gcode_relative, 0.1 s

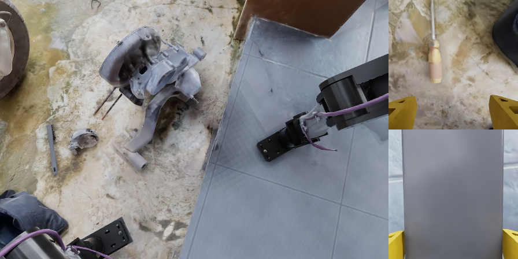R -11 -615 246, 25 -32 -92, -80 -60 0, 78. L -42 553 191, 10 32 -94, 93 -36 -2, 60. Camera 1 2 976, 21 -11 -97, -48 -88 0

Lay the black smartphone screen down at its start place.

T1 G91 G1 X-0.2 Y-0.5 Z-0.3 A0.1 B0.1 C0.2 S37.2
T2 G91 G1 X-3.2 Y2.0 Z-3.3 A0.5 B-0.2 C0.5 S61.2
